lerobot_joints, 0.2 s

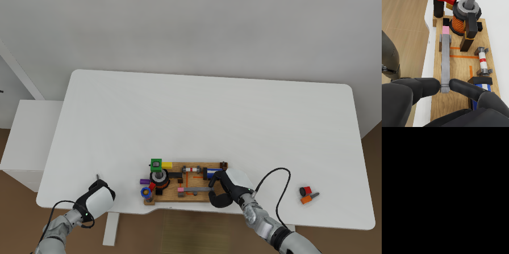R joints -26 -68 63 -15 29 15 -14, 322 -98 98, 6 67 -74, 100 0 9, 12, tips -11 98 187, -10 125 190, -17 98 120, -37 101 116, -58 103 121. L joints -51 80 -123 26 54 22 60, 329 289 45, 69 14 -71, 24 -97 4, 32, tips -6 80 199, -5 127 203, 5 92 124, 26 97 121, 46 101 126. Camera -3 -30 1193, 45 0 -89, 0 -100 0
{"right_j1.pos": -25.7, "right_j2.pos": -67.8, "right_j3.pos": 63.2, "right_j4.pos": -15.1, "right_j5.pos": 29.1, "right_j6.pos": 15.0, "right_j7.pos": -14.1, "right_grip.pos": 12, "right_thumb_x.pos": -11.3, "right_thumb_y.pos": 98.4, "right_thumb_z.pos": 186.8, "right_index_x.pos": -9.8, "right_index_y.pos": 125.2, "right_index_z.pos": 189.7, "right_middle_x.pos": -16.9, "right_middle_y.pos": 97.9, "right_middle_z.pos": 120.2, "right_ring_x.pos": -37.5, "right_ring_y.pos": 100.9, "right_ring_z.pos": 116.2, "right_little_x.pos": -57.9, "right_little_y.pos": 102.8, "right_little_z.pos": 120.6, "left_j1.pos": -51.3, "left_j2.pos": 80.4, "left_j3.pos": -122.8, "left_j4.pos": 26.0, "left_j5.pos": 54.3, "left_j6.pos": 21.7, "left_j7.pos": 59.5, "left_grip.pos": 31, "left_thumb_x.pos": -5.7, "left_thumb_y.pos": 80.2, "left_thumb_z.pos": 198.6, "left_index_x.pos": -4.7, "left_index_y.pos": 127.2, "left_index_z.pos": 203.0, "left_middle_x.pos": 5.2, "left_middle_y.pos": 91.9, "left_middle_z.pos": 124.5, "left_ring_x.pos": 25.5, "left_ring_y.pos": 97.3, "left_ring_z.pos": 121.3, "left_little_x.pos": 45.6, "left_little_y.pos": 100.6, "left_little_z.pos": 125.9}

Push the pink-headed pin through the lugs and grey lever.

{"right_j1.pos": -25.7, "right_j2.pos": -67.8, "right_j3.pos": 63.2, "right_j4.pos": -15.1, "right_j5.pos": 29.1, "right_j6.pos": 15.0, "right_j7.pos": -14.1, "right_grip.pos": 0, "right_thumb_x.pos": -11.3, "right_thumb_y.pos": 98.3, "right_thumb_z.pos": 186.8, "right_index_x.pos": -9.8, "right_index_y.pos": 125.0, "right_index_z.pos": 189.5, "right_middle_x.pos": -16.9, "right_middle_y.pos": 97.9, "right_middle_z.pos": 120.2, "right_ring_x.pos": -37.5, "right_ring_y.pos": 100.9, "right_ring_z.pos": 116.2, "right_little_x.pos": -57.9, "right_little_y.pos": 102.8, "right_little_z.pos": 120.5, "left_j1.pos": -49.1, "left_j2.pos": 78.1, "left_j3.pos": -122.0, "left_j4.pos": 29.2, "left_j5.pos": 51.3, "left_j6.pos": 22.1, "left_j7.pos": 60.0, "left_grip.pos": 38, "left_thumb_x.pos": -5.7, "left_thumb_y.pos": 80.7, "left_thumb_z.pos": 198.4, "left_index_x.pos": -4.8, "left_index_y.pos": 126.8, "left_index_z.pos": 202.8, "left_middle_x.pos": 5.2, "left_middle_y.pos": 91.9, "left_middle_z.pos": 124.4, "left_ring_x.pos": 25.5, "left_ring_y.pos": 97.4, "left_ring_z.pos": 121.2, "left_little_x.pos": 45.5, "left_little_y.pos": 100.6, "left_little_z.pos": 125.9}
